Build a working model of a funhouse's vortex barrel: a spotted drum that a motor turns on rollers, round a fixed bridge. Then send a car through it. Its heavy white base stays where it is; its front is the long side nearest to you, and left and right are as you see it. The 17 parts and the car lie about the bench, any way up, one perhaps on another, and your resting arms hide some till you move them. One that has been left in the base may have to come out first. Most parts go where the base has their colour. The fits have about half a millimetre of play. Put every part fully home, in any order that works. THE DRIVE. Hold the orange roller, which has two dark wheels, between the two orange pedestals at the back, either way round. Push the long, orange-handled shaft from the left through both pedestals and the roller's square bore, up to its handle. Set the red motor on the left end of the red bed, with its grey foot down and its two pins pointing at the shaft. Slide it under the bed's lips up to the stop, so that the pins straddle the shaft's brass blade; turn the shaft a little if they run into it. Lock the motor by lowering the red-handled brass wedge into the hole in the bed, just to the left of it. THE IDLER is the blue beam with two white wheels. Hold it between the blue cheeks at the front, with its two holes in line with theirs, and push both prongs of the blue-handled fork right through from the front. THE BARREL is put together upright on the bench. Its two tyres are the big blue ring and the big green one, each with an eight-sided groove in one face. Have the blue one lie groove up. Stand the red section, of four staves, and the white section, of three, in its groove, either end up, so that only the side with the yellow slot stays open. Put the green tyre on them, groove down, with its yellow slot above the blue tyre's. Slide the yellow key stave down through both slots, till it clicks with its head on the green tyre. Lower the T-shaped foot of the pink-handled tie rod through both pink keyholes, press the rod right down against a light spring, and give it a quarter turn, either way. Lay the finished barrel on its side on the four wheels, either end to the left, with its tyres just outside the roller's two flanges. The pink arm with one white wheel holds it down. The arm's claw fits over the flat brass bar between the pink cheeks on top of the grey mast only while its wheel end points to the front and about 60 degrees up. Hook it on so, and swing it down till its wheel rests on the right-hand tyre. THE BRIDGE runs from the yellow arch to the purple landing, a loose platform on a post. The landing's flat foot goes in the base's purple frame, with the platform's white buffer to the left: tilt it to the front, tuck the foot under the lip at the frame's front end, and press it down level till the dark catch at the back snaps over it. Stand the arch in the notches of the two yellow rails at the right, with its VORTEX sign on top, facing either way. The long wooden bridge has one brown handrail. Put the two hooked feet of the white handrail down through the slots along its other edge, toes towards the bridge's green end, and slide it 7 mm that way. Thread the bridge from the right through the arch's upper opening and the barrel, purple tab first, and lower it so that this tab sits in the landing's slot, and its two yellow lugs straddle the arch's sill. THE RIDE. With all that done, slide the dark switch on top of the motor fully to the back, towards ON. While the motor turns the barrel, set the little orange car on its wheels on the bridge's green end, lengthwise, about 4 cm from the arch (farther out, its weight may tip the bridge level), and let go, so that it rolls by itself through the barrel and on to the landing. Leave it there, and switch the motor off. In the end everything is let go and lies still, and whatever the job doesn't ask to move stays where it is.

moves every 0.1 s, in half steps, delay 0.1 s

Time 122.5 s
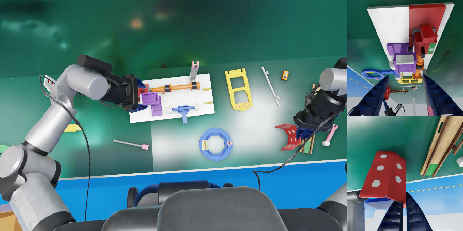C581 R615745264490587452598500479005e615650246 L476735303549587505489501599065e412666242

R498504498
R498504498
R498504498
R498504498
R498504498
R498504498
R494490497 L472500503503508506494
R492476499 L443500504507516513494
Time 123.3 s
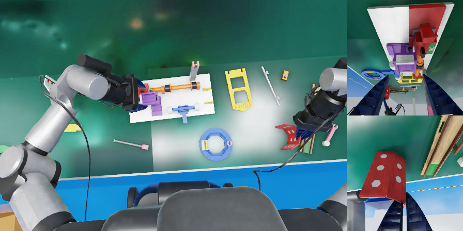C581 R615745264490587452598500479005e615649247 L475735303549587504490501600064e411665242

R472466501496504500496 L412498511510524521490
R451464505494508499496 L394496511511532525493
R414472511496514500496 L378496513513536528490
R394478511496520500496 L372498513513538530492
R375486507496524502496 L368498512513536532500
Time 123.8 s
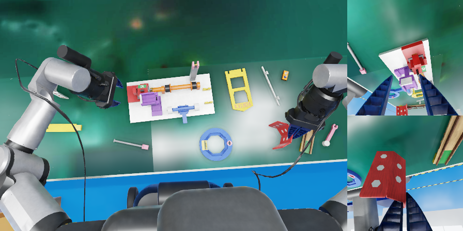C581 R599737265485585450594497467005e617646247 L446735305529596502524491597047e406658242

R365492502498532502496 L368496512513536532500e485484492
R362492492502538502496 L368496512513538532500e483488488
R367488480504542502496 L372498513513538530500
R383484468504548502496 L368498512513536530500
R393482463504552500496 L368498510513536530500
